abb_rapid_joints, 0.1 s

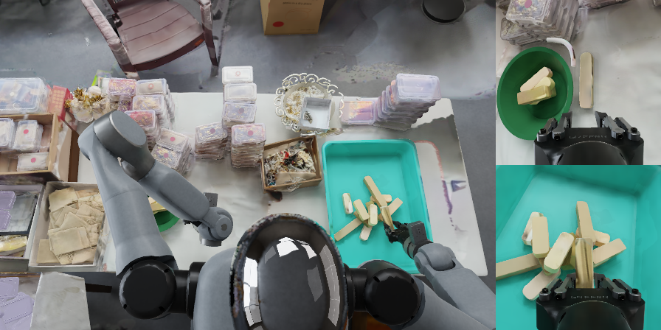R joints -139 29 53 109 46 -15 -1, 241 -472 58, 54 3 -84, 24 -96 12, 29. L joints 160 64 -61 -126 -141 -28 -71, 256 232 87, 28 35 -90, -2 -93 -37, 38. Camera -19 49 1329, 35 -1 -94, 0 -100 1
T_ROB_R: MoveAbsJ [-139.0,29.3,52.9,109.0,46.2,-14.7,-0.7], vmax, fine, tool0;
T_ROB_R: g_MoveTo 29.0;
T_ROB_L: MoveAbsJ [159.6,64.0,-61.2,-126.4,-141.4,-28.4,-70.7], vmax, fine, tool0;
T_ROB_L: g_MoveTo 38.2;

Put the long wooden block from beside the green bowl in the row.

T_ROB_R: MoveAbsJ [-143.6,31.1,59.7,112.5,46.5,-16.9,-2.4], vmax, fine, tool0;
T_ROB_R: g_MoveTo 0.0;
T_ROB_L: MoveAbsJ [158.8,64.9,-60.4,-126.4,-141.9,-28.9,-69.8], vmax, fine, tool0;
T_ROB_L: g_MoveTo 38.0;
